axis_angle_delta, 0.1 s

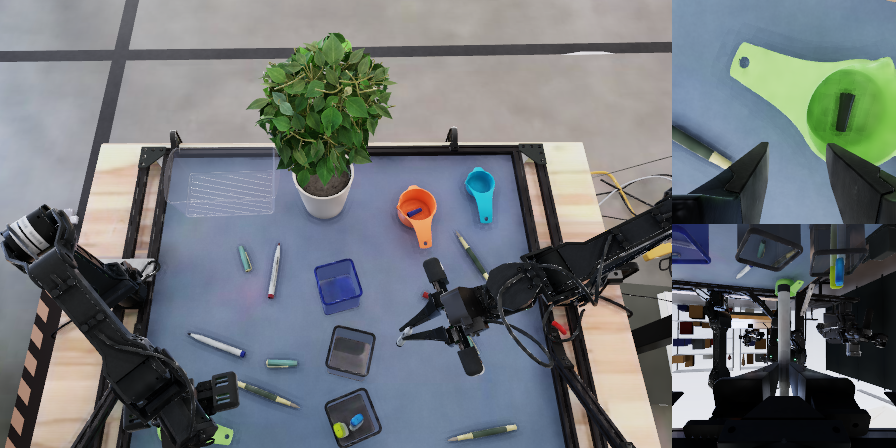R -133 -93 258, -27 90 -34, -96 -28 0, 11. L -237 275 101, -15 -5 -99, -20 98 -2, 30. Camera -295 29 1035, 41 -1 -91, -1 -100 1

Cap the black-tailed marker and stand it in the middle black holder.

right position: 0.0 0.0 0.0; rotation: 0.49 0.75 -0.44 0.1; gripper: 0.0
left position: -1.5 3.3 -1.7; rotation: 0.42 -0.66 -0.62 11.1; gripper: 2.9
